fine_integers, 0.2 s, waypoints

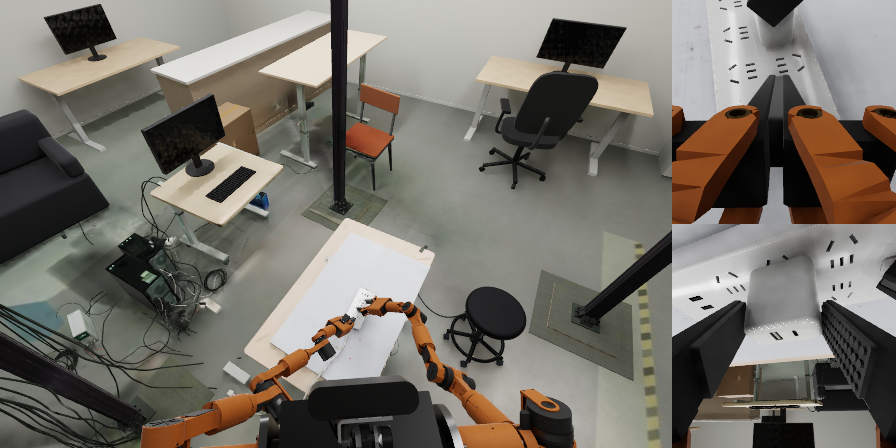R 669 -126 71, 48 45 -76, -67 74 1, 49. L 609 -73 49, 52 -49 -70, -68 -73 0, 0. Camera -81 43 1457, 68 -4 -73, -7 -100 -1
66899,-12633,7068,-8763,22982,3449,4874,60861,-7267,4876,24689,-9751,10424,0

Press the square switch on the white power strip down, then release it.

66892,-12596,7069,-8760,22962,3444,619,60675,-7096,5378,24764,-9715,10377,0
